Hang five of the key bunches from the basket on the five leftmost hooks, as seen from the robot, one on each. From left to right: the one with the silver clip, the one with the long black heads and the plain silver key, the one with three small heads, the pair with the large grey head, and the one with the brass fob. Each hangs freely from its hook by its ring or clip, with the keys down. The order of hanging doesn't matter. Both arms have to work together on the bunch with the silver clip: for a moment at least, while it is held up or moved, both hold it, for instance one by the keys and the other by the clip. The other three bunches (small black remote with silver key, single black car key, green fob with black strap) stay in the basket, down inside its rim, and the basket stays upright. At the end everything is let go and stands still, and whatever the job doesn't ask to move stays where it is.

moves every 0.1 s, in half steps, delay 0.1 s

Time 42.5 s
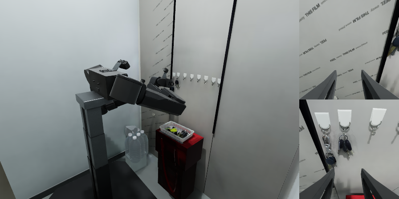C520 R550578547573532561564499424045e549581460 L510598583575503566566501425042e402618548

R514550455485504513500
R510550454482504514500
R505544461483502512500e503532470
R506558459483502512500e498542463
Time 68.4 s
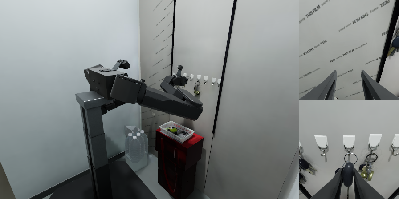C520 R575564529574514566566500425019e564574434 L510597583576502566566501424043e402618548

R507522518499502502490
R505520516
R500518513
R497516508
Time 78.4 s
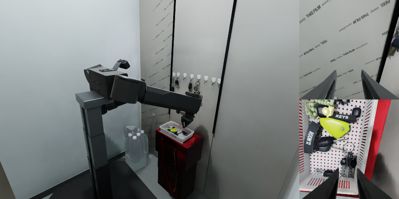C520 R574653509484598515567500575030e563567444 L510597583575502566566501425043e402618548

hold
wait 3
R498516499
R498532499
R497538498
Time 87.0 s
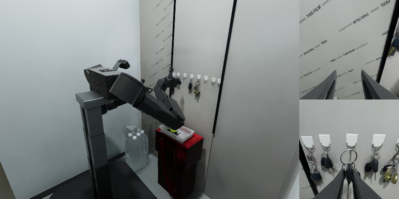C520 R564567541574504568568498426015e547599447 L509597583575502566566501425043e401618548

R512510514500502503490e487508510
R505510516502502504490
R505518516
R501518511
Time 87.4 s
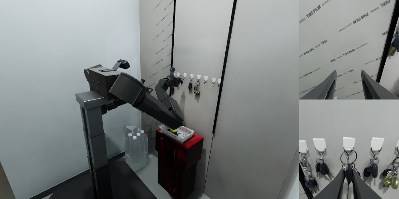C520 R566567543575502566566499425015e547599448 L510597583575502566566501425043e402618548

R501516506
R498512503
R496512505
R496514505
R496514505
R495510504
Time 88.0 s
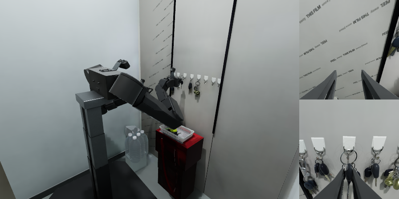C520 R566567543575503566566500425015e546599448 L510597583575502566566501425043e402618548

R496508502
R497506500
hold
hold
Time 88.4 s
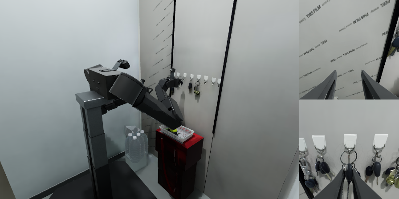C520 R566568543575503566566500425015e546600449 L509597583575502566566501425043e402618548

hold
R507508508
R515512514
R517514511
R515508507
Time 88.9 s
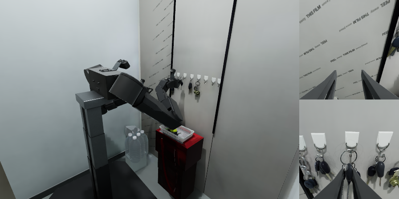C520 R568570545574504567567500425015e545600449 L510597583575502566566501425043e402618548

R512506507
R511506509
R511506506
R511506506
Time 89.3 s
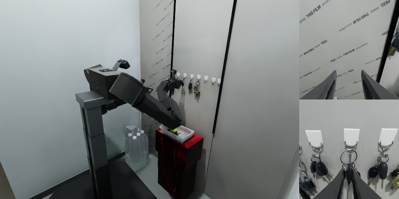C520 R569572547575504567567500425015e545600449 L510597583575502566566501425043e402618548

R511506506
R509504505
R506500502
hold
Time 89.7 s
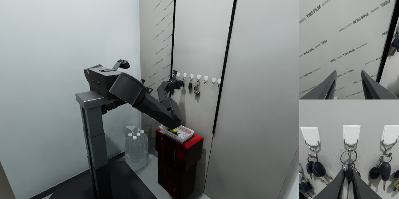C520 R571573548575504566566500425015e544601449 L509597583575502566566501425043e402618548

R502496501
R502496501
R500496500
R501496498
R501496498
R501496498
R500496500
R500496500
R500496500
R500496500
R500496500
R500496500
R500496500
hold
R500496500
hold
R500496500
R500496500
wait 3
R501500498
R501504498
R501506498
R502512497
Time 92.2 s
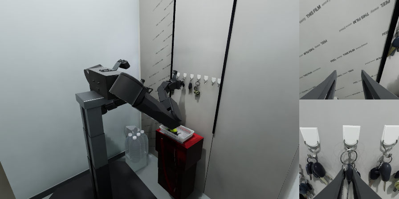C520 R571573548575503566566500425015e544601450 L509597583575502566566501425043e402618548

R501512498500502500514
R501512498499502502513
R500510500499500502511
R500508500
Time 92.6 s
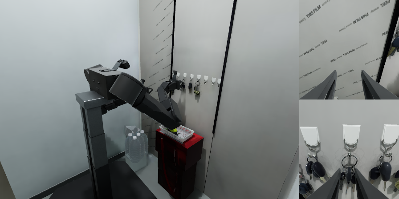C520 R571573548575502566566500425026e544601449 L509597583575502566566501425043e402618548

R501508498
R501510498
R501508498
R479502479
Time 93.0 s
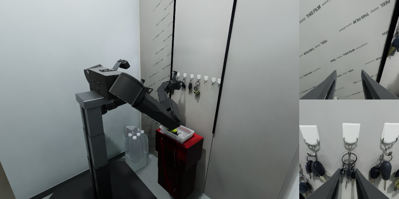C520 R571574548575503566566500425026e544602449 L509597583575502566566501425043e402618548

R458498460
R440488456
R445488463501496496500
R456488469
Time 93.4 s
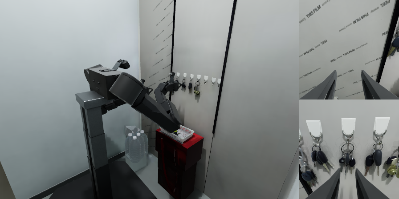C520 R565575541576505565565501424026e543604447 L510597583575502566566501425043e402618548

R472490481501496496500
R477494484
R479496481
R476494482
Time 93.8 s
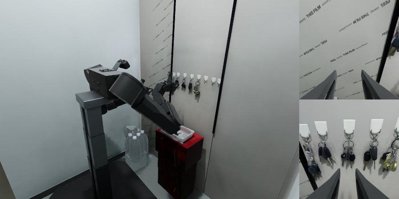C520 R560574537575505566566501425026e543605445 L510597583575502566566501425043e402618548

R478494483
R481494485
R483496487
R483496487
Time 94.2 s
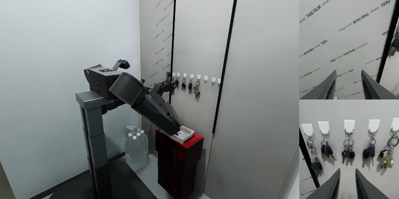C520 R557574535575505566566501425026e543606444 L510597583575502566566501425043e402618548

R484496485
R489494489
R492496494
R494496495e495504496
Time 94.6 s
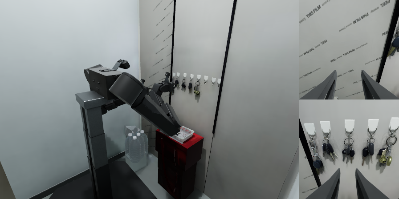C520 R555574534575505566566501425026e542607443 L510597583575502566566501425043e402618548

R494496495
R495496496
R498488496
R497490498
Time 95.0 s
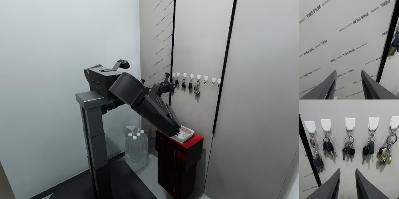C520 R554575534575505566566500425026e542608443 L510597583575502566566501425043e402618548

R498492499
R500494500
R500496500
R501496498
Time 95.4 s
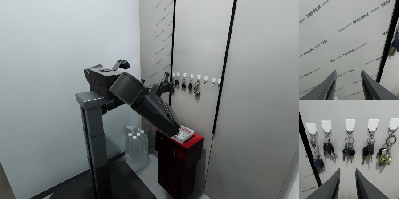C520 R554575533575504566566500425026e542608443 L510597583575502566566501425043e402618548

R500496500
R501496498
hold
hold
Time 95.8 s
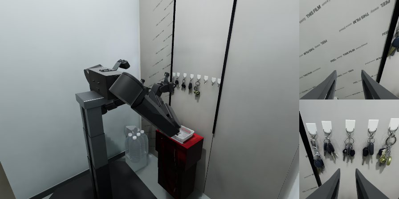C520 R554574533575504566566500425026e542608443 L510597583575502566566501425043e402618548

hold
hold
hold
hold
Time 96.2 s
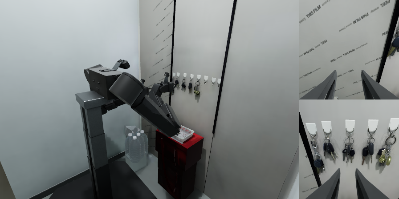C520 R554574533575504566566500425026e542608443 L510597583575502566566501425043e402618548

hold
hold
hold
hold
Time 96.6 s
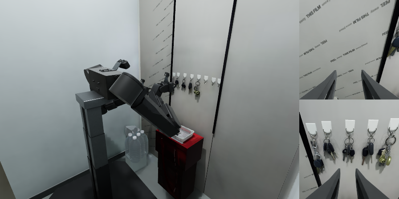C520 R554574533575504566566500425026e542608443 L510597583575502566566501425043e402618548

done
